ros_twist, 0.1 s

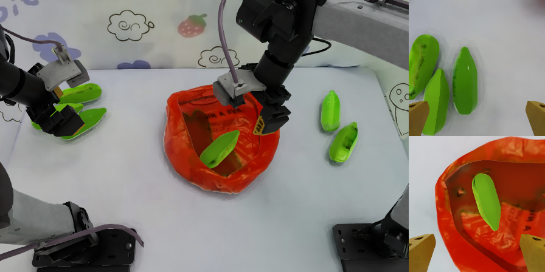R 232 -18 156, -29 33 -90, 87 48 -10, 82. L 272 358 123, 21 -30 -93, -80 -61 2, 94. Camera -68 85 644, 46 -3 -89, -2 -100 3

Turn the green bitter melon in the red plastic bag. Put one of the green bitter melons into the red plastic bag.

right_twist: {linear: {x: -0.010, y: 0.050, z: -0.023}, angular: {x: -0.04, y: -0.01, z: 0.31}}
right_gripper: {position: 0.077}
left_twist: {linear: {x: 0.000, y: 0.000, z: 0.000}, angular: {x: 0.00, y: 0.00, z: 0.00}}
left_gripper: {position: 0.094}
